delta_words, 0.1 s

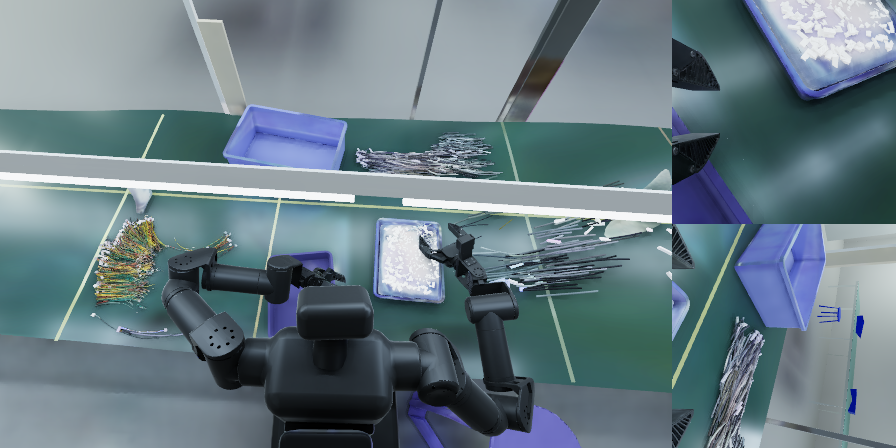R 326 1071 584, -37 30 88, 92 -5 40, 108. L 4 1248 438, 50 85 16, -43 41 -80, 39. Camera 1345, -1 87 49, 100 1 0

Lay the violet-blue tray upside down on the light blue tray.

R right 0 L left 24 near 1 tipaway 2 cw 3 tipleft 3 open 1
